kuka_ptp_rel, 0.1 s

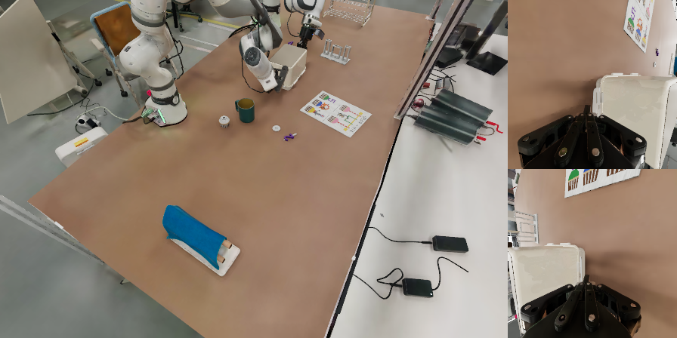R joints 5 24 38 -135 92 165 -51, 364 -120 38, 0 61 -79, 2 -79 -61, 0. L joints -63 19 22 -141 -97 147 49, 365 170 33, 1 -59 -80, -1 -80 59, 0. Camera 861 -1148 858, -32 50 -81, 86 50 -3

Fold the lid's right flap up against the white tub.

R: PTP_REL {A1 0.34, A2 -0.07, A3 -0.03, A4 0.17, A5 -0.29, A6 0.09, A7 0.62}
L: PTP_REL {A1 -0.12, A2 -0.02, A3 -0.04, A4 0.22, A5 0.07, A6 -0.08, A7 -0.44}
L: GRIP(0.0)
